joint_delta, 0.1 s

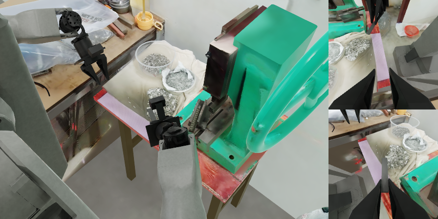R joints -10 -48 44 111 -25 -30 22, 453 -64 76, 34 69 -65, 90 -43 1, 16. L joints 9 51 -28 -101 10 7 72, 445 182 106, -11 -76 -65, -99 14 1, 33. Camera -7 -512 1004, 45 41 -80, 69 -73 1

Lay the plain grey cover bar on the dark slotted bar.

R577487435561448468406484 L500500500500500500500501
